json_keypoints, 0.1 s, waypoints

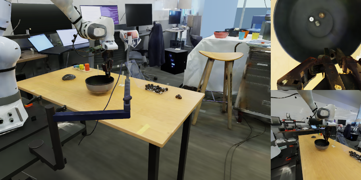R 542 -117 108, -4 0 -100, 93 37 -3, 16. Camera -316 -940 501, 75 53 -39, 58 -81 0
{"arm": {"points": [546.7, -117.4, 227.9, 525.4, -123.6, 108.6, 558.7, -110.2, 107.3]}}

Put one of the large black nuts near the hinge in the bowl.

{"arm": {"points": [517.5, -86.3, 200.2, 508.2, -83.9, 80.2, 527.0, -77.1, 80.5]}}
